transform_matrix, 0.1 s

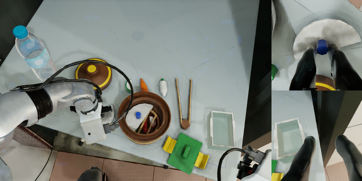R 230 -300 109, 82 -32 -47, -36 -93 0, 26. L 306 99 37, 6 -6 -100, -34 94 -7, 15. Camera 88 -32 681, 43 5 -90, 11 -99 0
right matrix: 0.434 -0.363 0.824 0.230 -0.170 -0.932 -0.321 -0.300 0.885 -0.001 -0.466 0.109; gripper: 0.026
left matrix: -0.937 -0.344 0.062 0.306 -0.348 0.936 -0.057 0.099 -0.038 -0.075 -0.996 0.037; gripper: 0.015

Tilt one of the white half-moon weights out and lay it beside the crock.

right matrix: 0.433 -0.364 0.825 0.230 -0.171 -0.931 -0.321 -0.300 0.885 -0.002 -0.466 0.109
left matrix: -0.938 -0.344 0.051 0.303 -0.346 0.936 -0.056 0.099 -0.028 -0.070 -0.997 0.029; gripper: 0.000
